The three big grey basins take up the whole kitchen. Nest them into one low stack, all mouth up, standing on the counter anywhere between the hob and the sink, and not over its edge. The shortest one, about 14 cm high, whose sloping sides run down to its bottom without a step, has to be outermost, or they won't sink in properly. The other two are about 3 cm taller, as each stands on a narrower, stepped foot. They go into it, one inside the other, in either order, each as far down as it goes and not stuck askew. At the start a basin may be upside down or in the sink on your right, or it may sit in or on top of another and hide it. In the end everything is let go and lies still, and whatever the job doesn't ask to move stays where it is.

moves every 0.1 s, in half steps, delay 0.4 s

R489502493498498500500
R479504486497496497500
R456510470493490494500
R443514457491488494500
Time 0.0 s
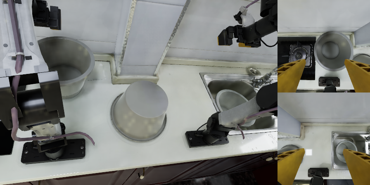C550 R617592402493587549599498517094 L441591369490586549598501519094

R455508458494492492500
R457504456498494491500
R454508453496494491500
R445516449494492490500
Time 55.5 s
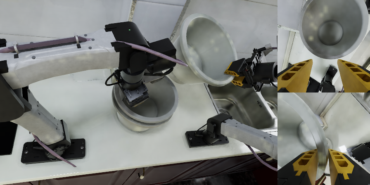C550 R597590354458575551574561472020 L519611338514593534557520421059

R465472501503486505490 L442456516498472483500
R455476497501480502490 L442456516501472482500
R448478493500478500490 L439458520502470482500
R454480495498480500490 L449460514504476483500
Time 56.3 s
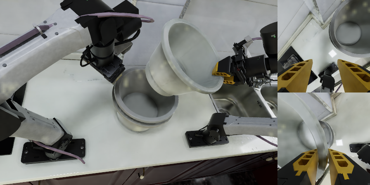C550 R583589349446579530581558495020 L495603349505592538585516450059

R465546501494496484490 L453468515510478484500
R470554503494498484490 L457468516512480484500
R478566507493500480490 L463468517514482485500
R481570512495502480490 L465470518515482483500
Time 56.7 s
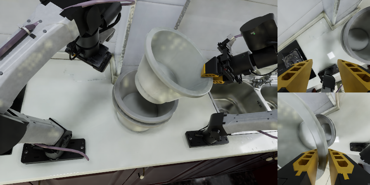C550 R575592348450584521586551500020 L484601353501591541593514467059

R481576512493502478490 L460470521517480484500
R487552509498504485490 L479474511514490487500
R492552508498504485490 L474476512514488487500
R491550510499504487490 L469478517514484487500
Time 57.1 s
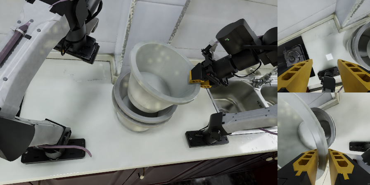C550 R569602348459590515591542501020 L473599357496590544598512484059

R491556512500504485490 L463478517514482487500
R498542510501502488490 L481482510509492488500
R501530504501502494490 L487484511509494488500
R501522502501500496490 L488484514511496488500
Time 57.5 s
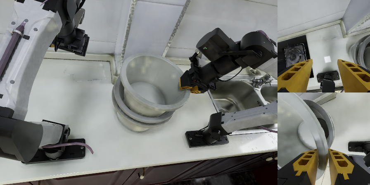C550 R566613349467594511594533499020 L465597360492587548600510499059

R501522502 L488484516511496488500
R502520500 L493488513509498490500
R500518500 L497490512507500489500
R502514500 L499492510506500491500
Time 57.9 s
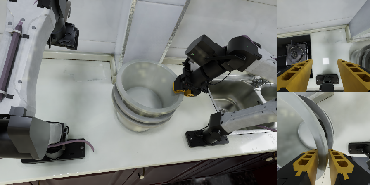C550 R565620350473596510596528497020 L458596362488585551599507510059

R502510500 L500492508506500491500
R500510500 L500490508506500491500
R502510499 L498492510506500491500
R505510497 L501492511504502491500
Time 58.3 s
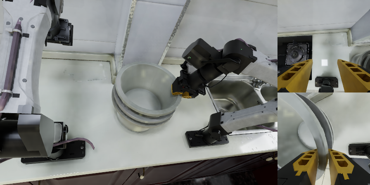C550 R565623351474596511596526497020 L455595363487584553598505517059

R507508498 L506492508504504493500
R507508498 L511492505504506493500
R505508497 L514488503506506493500
R505508497 L514488503506506493500
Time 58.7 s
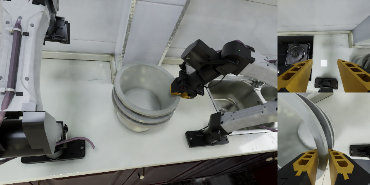C550 R564624351473596511596527497020 L452595364485583553598504520059

R505508497 L514488503506506493500
R507508498 L514490503506506493500
R507508498 L514488503506506493500
R505508497 L512490503505506495500
R505508497 L510488502505504495500
R505506497 L508488502505504495500
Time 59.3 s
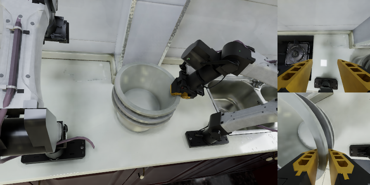C550 R564624351473596512596527497020 L452596365486584553598504521059

R505506497 L508488502505504495500
R505508497 L508488502505504495500
R505506497 L508488502505504497500
R505506497 L508488502505504497500
R505506497 L508488502505504497500
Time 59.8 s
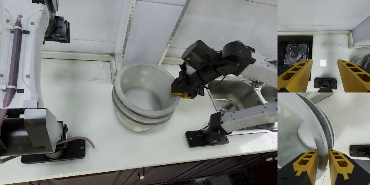C550 R564625351473596512596528497020 L452596365487584553598503520059

R505506497 L508488502505504497500
R505506497 L508488502505504497500
R504506499 L508488502505504497500
R504506499 L508488502505504497500
R504506499 L506490501505504497500
R504506499 L503490503
R504506499 L501490502
R502506499 L500490502
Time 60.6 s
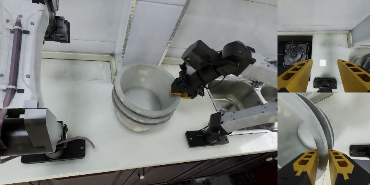C550 R564625351473596512596528497020 L453596365488584553598502520059

R502506499 L500490502
R502506499 L500490502
R502504499499498496533 L500490502
R502504499499498496533 L500490500
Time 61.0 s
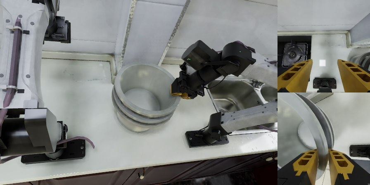C550 R565625351473595512596528497020 L453596365490584553598500518059

R502500500499500496524 L500490502
R503496503 L500490500
R505482503 L500490500
R506470501 L500490500
R507436504505502503507 L500490500
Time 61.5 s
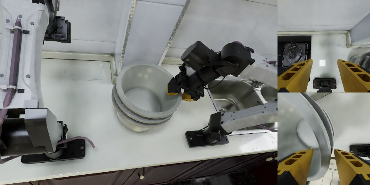C550 R564625350473596510596527498050 L453596365490584554598500518059

R507404506508502510507 L500490500
R524388512515502516511 L500492500
R539384518522502520508 L498494500
R557400527529502524513 L498496500
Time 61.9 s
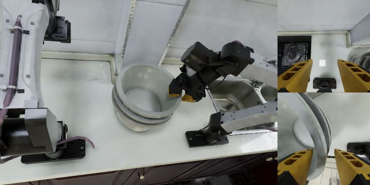C550 R567625349477597508597523498052 L453595365490584554598500518059

R564418539533504525509
R563440536532502518505
R556452533530500514507
R549460527527498509507
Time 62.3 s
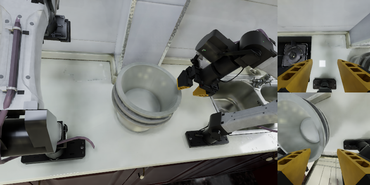C550 R571611348472595511596529500066 L453594365490583555598500518059

R544466521523498508500
R535472515519496507500
R523478508513496505500
R519480505512496503500
